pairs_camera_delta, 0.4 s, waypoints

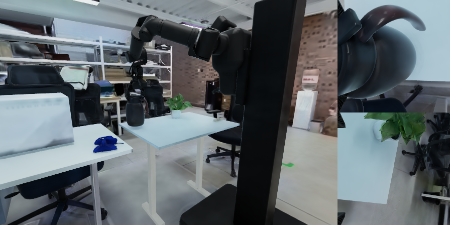R 397 -169 1480, -65 45 62, 61 -18 77, 108. L -251 -78 1232, -17 89 42, -82 11 -56, 95. Camera 354, 0 -98 -20

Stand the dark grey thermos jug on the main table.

R: position x=-7 y=+4 z=-7 rotation rx=+0.4 ry=-0.6 rz=+0.5 grip=-40 | L: position x=+9 y=-1 z=+3 rotation rx=+0.3 ry=+0.0 rz=+0.1 grip=-17
